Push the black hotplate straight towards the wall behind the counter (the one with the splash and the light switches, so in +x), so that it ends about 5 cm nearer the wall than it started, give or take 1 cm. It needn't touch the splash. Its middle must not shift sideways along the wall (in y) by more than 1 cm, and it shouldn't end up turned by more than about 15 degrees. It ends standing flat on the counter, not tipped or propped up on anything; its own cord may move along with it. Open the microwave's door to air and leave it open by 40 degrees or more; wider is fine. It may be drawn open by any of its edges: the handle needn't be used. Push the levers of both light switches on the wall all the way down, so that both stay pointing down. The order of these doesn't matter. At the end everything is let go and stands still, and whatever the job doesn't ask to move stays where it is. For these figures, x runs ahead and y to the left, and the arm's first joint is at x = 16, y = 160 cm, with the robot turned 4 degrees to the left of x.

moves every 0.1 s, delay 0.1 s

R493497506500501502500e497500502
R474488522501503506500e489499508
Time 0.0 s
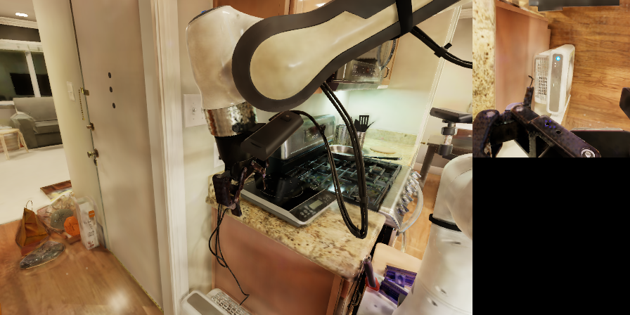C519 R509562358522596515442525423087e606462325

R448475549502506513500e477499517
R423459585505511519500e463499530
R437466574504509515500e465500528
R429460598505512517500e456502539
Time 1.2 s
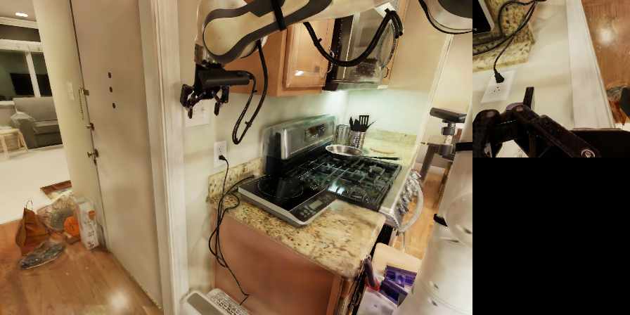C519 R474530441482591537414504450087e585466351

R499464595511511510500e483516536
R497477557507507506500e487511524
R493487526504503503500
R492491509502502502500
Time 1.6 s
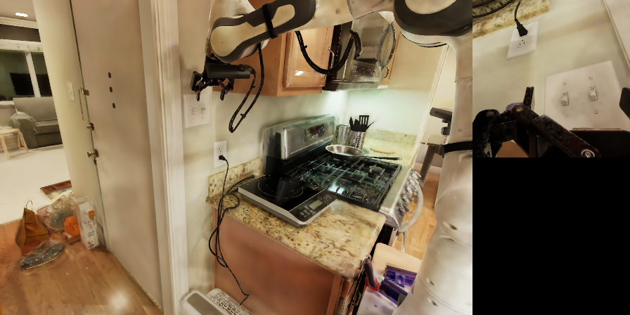C519 R475521468478585548409500459087e581469360

R494492504
R495492503
R495493503
R496495503
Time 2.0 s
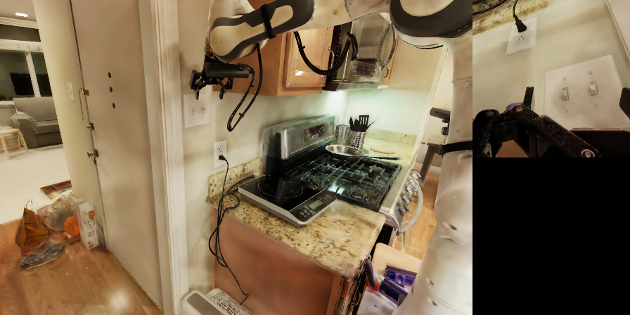C519 R474519469478584549409500459087e580470361

R497498502
R498500502
hold
hold
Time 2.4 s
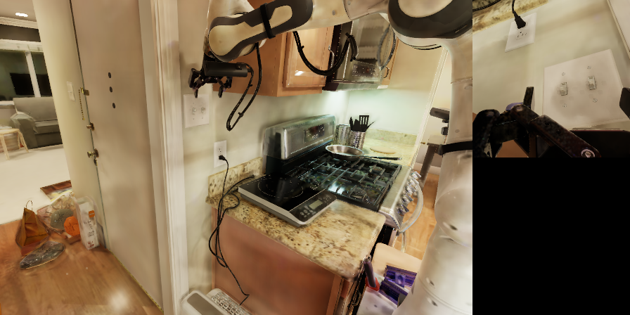C519 R473519469478584550408499460087e580470361

hold
hold
R502500499
R502500499
R502500499
R502500499
R502500499
R502500499
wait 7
R500500503501500500460
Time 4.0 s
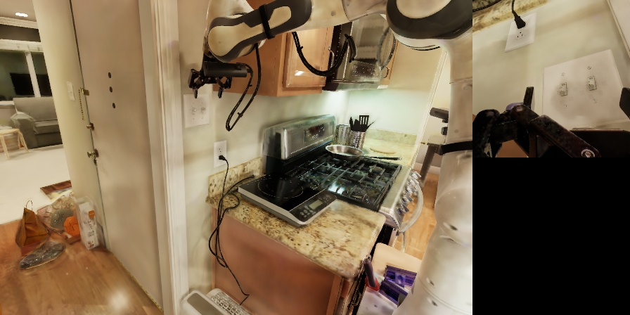C519 R473519469478584549408500460087e580470362

R499502508501500500460
R498504515500500500460
R495506522500500500460
R491509530500499500460
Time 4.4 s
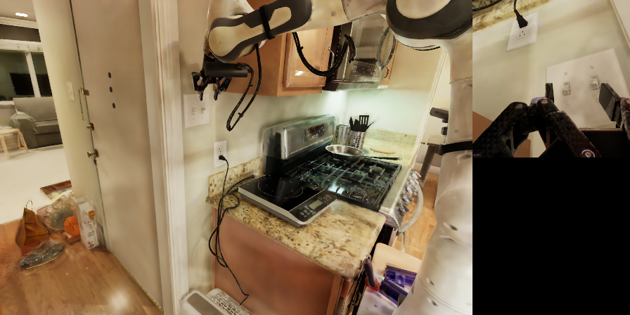C519 R474519471479584550408500461045e579471363

R488511536500499500460
R487511537500498500471
R487511537500498500487
R488511530500497500494
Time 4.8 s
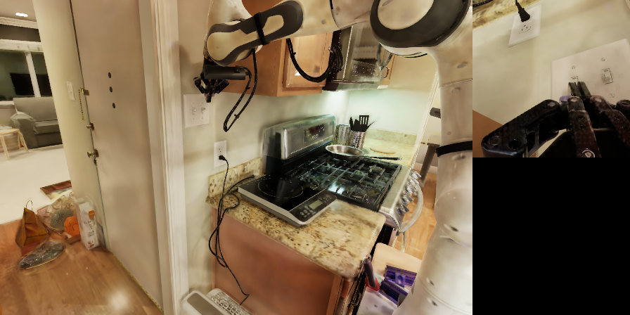C519 R473522479479584550408500462000e576474367

R489511524
R491510518
R493509514
R494508511
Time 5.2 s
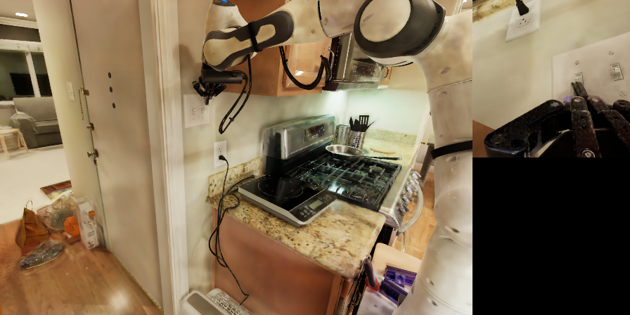C519 R471525483479584550408500462000e573477371

R495508510
R496508509
R496509509
R496509508
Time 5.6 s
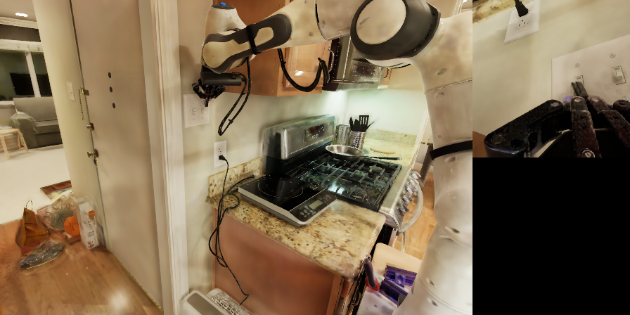C519 R470526483479584550408500462000e573478372

R496509508
R497509508
R497509508501497501500
R497509508501497501500
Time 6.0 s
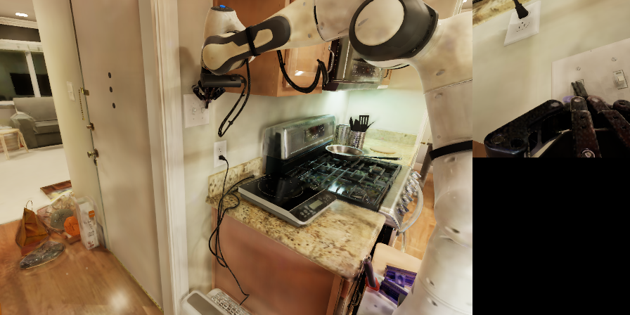C519 R470528484480585549408500462000e572478372

R498510507502498501500
R498510507502498501500
R499511505
R500512504
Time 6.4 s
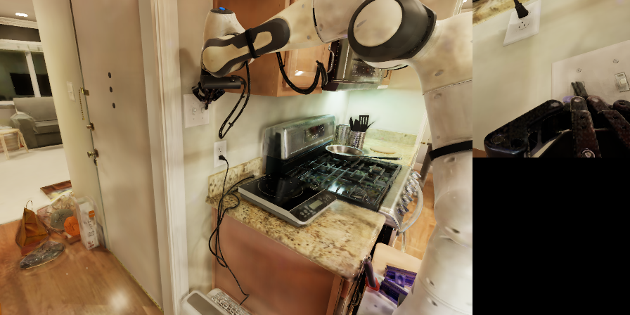C519 R470529484480584549408501461000e572479373

R500513504
R500515503
R501516504
R501516504
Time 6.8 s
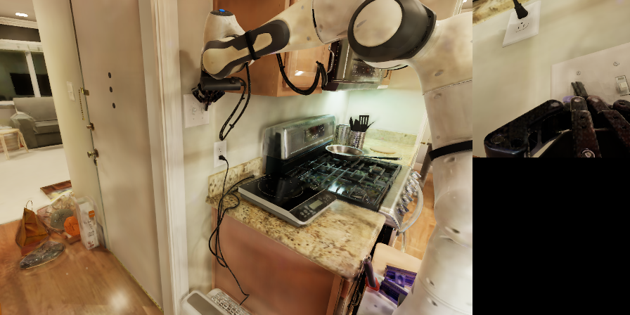C519 R470531484480584550408501461000e572479373

R501515504
R501515504
R501514504
R501513504
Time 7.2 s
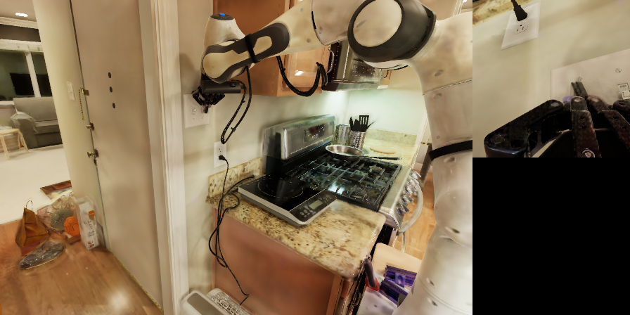C519 R470533484479584550408501460000e572479373

R501513504
R504504500
R507495497
R496483486
R486472475
R479474473
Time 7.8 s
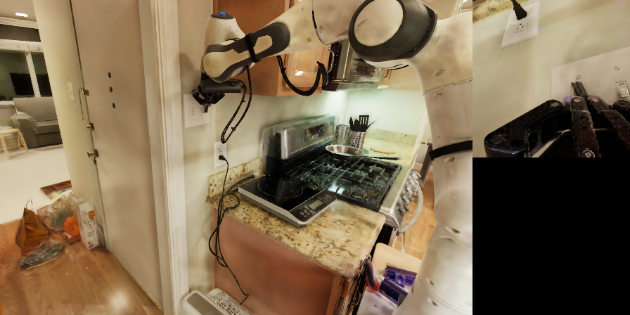C519 R469531483479584550408501460000e572478372

R476480476
R482492488
R489502498
R494508505
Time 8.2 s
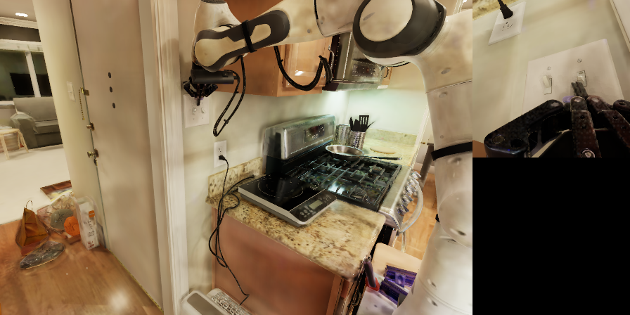C519 R463524475478584550408500460000e571477369

R496511507
R496511507
R496511507
R496510506
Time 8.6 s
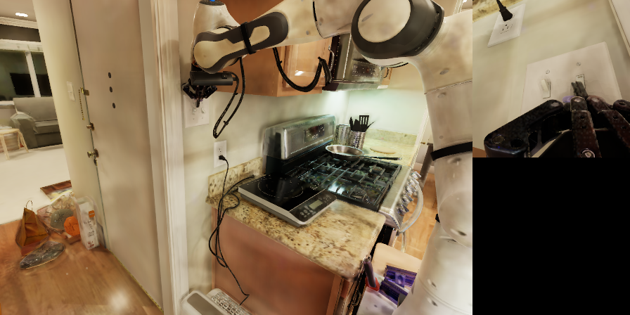C519 R463526475479584550408501460000e571478370

R496510506
R496510506
R496510506
R496510505
